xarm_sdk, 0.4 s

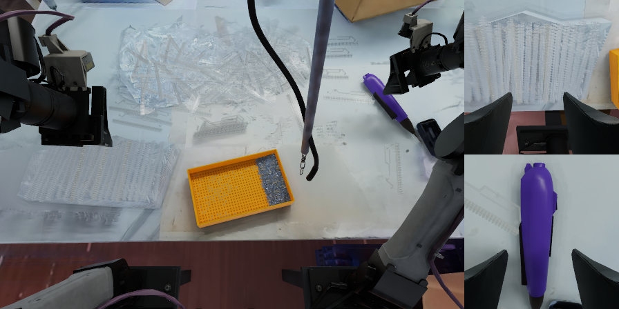R 506 -437 69, 46 24 -86, 44 -90 -1, 70. L 270 295 194, 38 -1 -93, -1 -100 0, 55. Camera 49 23 622, 40 0 -92, 0 -100 0
right.set_servo_cartesian([506.1, -436.6, 69.0, -179.5, -31.2, 26.1])
right.set_gripper_position(684)
left.set_servo_cartesian([269.8, 295.1, 194.3, 179.8, -22.3, -0.5])
left.set_gripper_position(538)

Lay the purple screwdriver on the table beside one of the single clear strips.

right.set_servo_cartesian([501.9, -433.8, 60.6, -179.5, -31.4, 25.3])
right.set_gripper_position(686)
left.set_servo_cartesian([269.9, 295.1, 194.4, 179.9, -22.2, -0.6])
left.set_gripper_position(540)
